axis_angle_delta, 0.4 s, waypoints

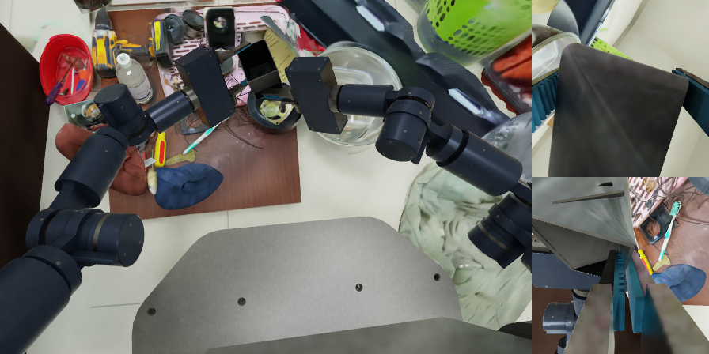R 518 -1 269, 38 70 -61, -47 -42 -78, 4. L 616 33 238, 56 -82 -10, 54 27 80, 73. Camera 179 112 974, 21 -12 -97, -10 -99 10

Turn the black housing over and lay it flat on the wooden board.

right position: 0.0 0.0 0.1; rotation: 0.45 0.63 -0.63 0.4; gripper: 0.0
left position: 0.0 0.0 0.0; rotation: -0.56 0.82 0.11 0.4; gripper: 3.7
